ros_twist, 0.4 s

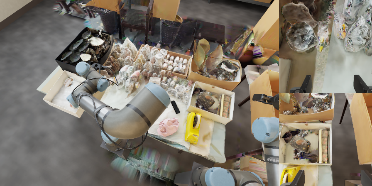R 376 -362 434, 48 0 -88, 3 -100 2, 87. L 303 544 152, 34 -3 -94, 17 -98 10, 68. Camera -156 59 1067, 47 20 -86, 40 -92 0

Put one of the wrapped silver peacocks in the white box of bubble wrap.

right_twist: {linear: {x: 0.000, y: 0.000, z: 0.000}, angular: {x: 0.00, y: 0.00, z: 0.00}}
right_gripper: {position: 0.087}
left_twist: {linear: {x: 0.090, y: -0.248, z: -0.029}, angular: {x: -0.09, y: -0.18, z: 0.11}}
left_gripper: {position: 0.068}
